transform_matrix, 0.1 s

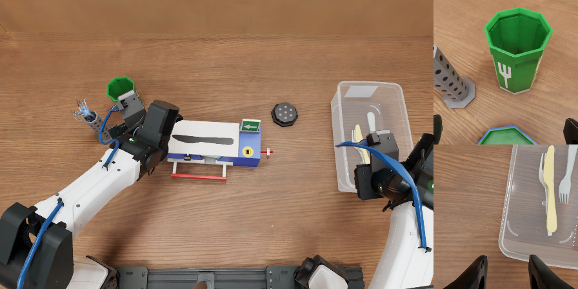R 232 -361 189, 41 -3 -91, 13 -99 9, 32. L 395 188 138, 66 45 -60, 54 -84 -5, 91. Camera 53 -32 861, 35 1 -94, -1 -100 -1
right matrix: 0.905 0.125 0.407 0.232 0.151 -0.988 -0.032 -0.361 0.398 0.090 -0.913 0.189; gripper: 0.032
left matrix: 0.524 0.538 0.660 0.395 0.290 -0.842 0.455 0.188 0.800 -0.047 -0.598 0.138; gripper: 0.091

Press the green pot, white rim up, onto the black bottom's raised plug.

right matrix: 0.840 0.093 0.535 0.215 0.085 -0.996 0.040 -0.326 0.536 0.012 -0.844 0.207
left matrix: 0.388 0.672 0.631 0.422 0.315 -0.740 0.595 0.189 0.866 -0.032 -0.499 0.133
